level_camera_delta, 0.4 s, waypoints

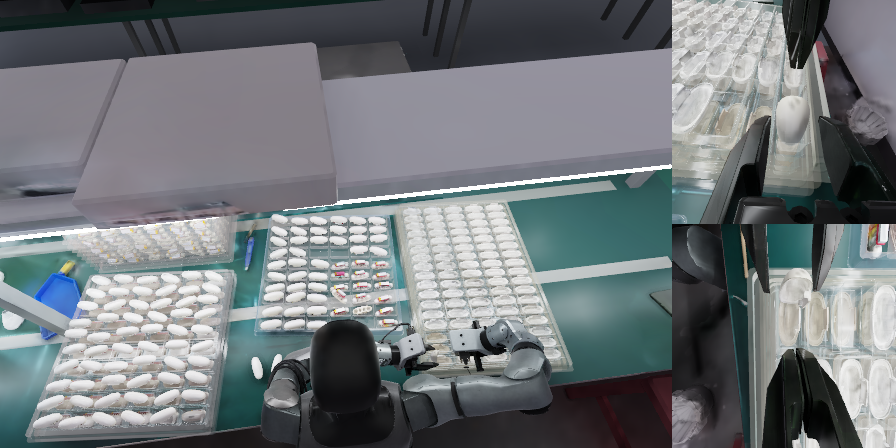R 295 948 247, -43 90 -2, -2 1 100, 0. L 231 967 241, 95 31 4, 7 -9 -99, 35. Camera 1079, -2 82 57, 100 3 0

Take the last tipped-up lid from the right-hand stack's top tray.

R500500500 L504503502501499500501
